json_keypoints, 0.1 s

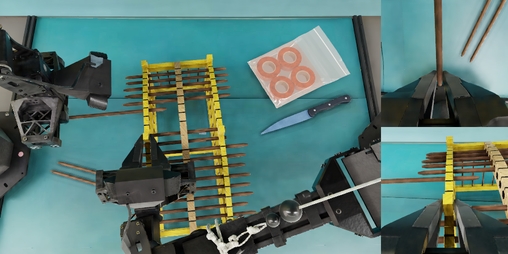R -4 84 190, 94 12 -31, 11 -99 -5, 9. L 46 241 173, -3 2 -100, -99 -10 3, 4. Camera -135 6 694, 29 1 -96, 0 -100 -1
{"right": {"points": [-116.9, 70.4, 227.2, -5.3, 99.0, 190.6, -2.1, 69.9, 189.2]}, "left": {"points": [49.8, 239.0, 292.9, 33.6, 239.7, 173.4, 57.7, 242.0, 172.6]}}

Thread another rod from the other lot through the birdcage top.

{"right": {"points": [-116.6, 71.7, 214.9, -4.7, 93.6, 176.4, -2.7, 73.7, 176.1]}, "left": {"points": [51.7, 219.0, 293.1, 37.8, 219.5, 173.5, 57.7, 221.4, 172.8]}}
